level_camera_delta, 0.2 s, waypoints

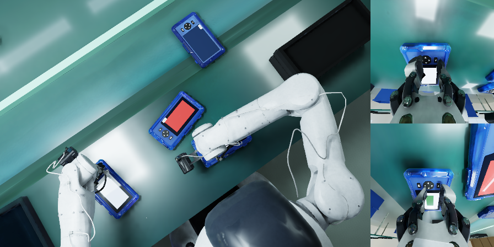R 74 1396 105, 0 100 0, -52 0 85, 31. L -331 1398 3, 0 100 0, 69 1 73, 31. Camera 1445, 0 99 14, 100 0 0

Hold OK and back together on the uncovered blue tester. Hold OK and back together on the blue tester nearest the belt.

R507502490499500499516 L494501493500499499515
